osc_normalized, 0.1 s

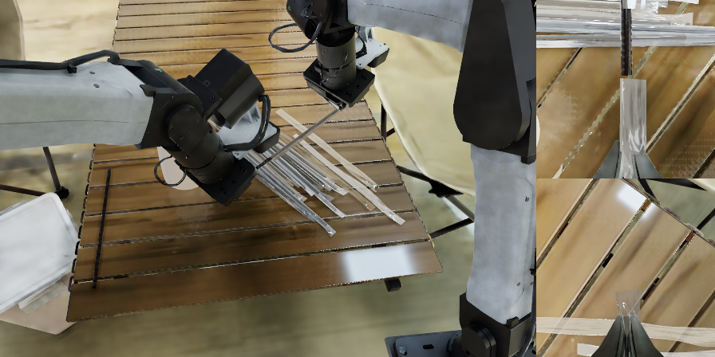R 431 -208 86, 24 -29 -92, -77 -64 0, 5. L 262 -3 76, 24 -29 -93, -77 -64 1, 7. Camera -81 2 551, 59 -10 -80, -10 -99 5

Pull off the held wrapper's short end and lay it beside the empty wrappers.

[0.000, 0.000, 0.000, 0.000, 0.000, 0.000, 1.00, -0.006, 0.007, 0.000, 0.000, 0.000, 0.000, 0.89]
